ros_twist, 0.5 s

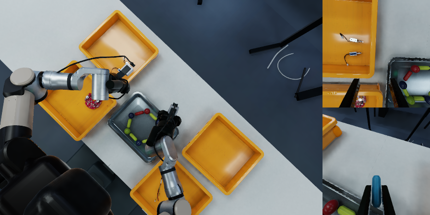R 473 -44 99, 63 26 -73, 38 -92 1, 16. L 401 237 150, 26 0 -97, 1 -100 0, 54. Camera 410 -26 1190, 4 4 -100, 70 -72 0

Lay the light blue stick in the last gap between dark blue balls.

right_twist: {linear: {x: -0.059, y: -0.006, z: 0.000}, angular: {x: -0.02, y: 0.05, z: 0.05}}
right_gripper: {position: 0.000}
left_twist: {linear: {x: 0.000, y: 0.000, z: 0.000}, angular: {x: 0.00, y: 0.00, z: 0.00}}
left_gripper: {position: 0.055}
